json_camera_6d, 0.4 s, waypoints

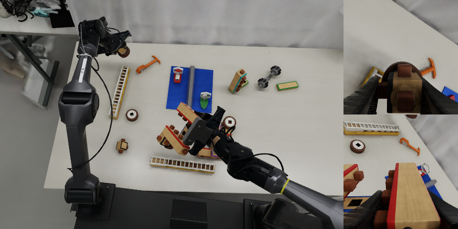R 71 18 755, -44 -44 78, 52 -83 -18, 43. L -218 -273 983, 18 1 98, 88 -45 -16, 42. Camera 950, 2 -39 -92
{"right": {"position": [0.071, 0.018, 0.755], "rotation": [-0.731, -0.329, -0.597, 0.523, -0.833, -0.181], "gripper": 0.043}, "left": {"position": [-0.218, -0.273, 0.983], "rotation": [-0.444, -0.892, 0.086, 0.878, -0.452, -0.158], "gripper": 0.042}}

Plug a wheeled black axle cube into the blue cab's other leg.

{"right": {"position": [0.065, 0.041, 0.757], "rotation": [-0.863, -0.197, -0.466, 0.380, -0.859, -0.341], "gripper": 0.000}, "left": {"position": [-0.167, -0.257, 0.949], "rotation": [-0.581, -0.786, 0.211, 0.751, -0.618, -0.231], "gripper": 0.000}}
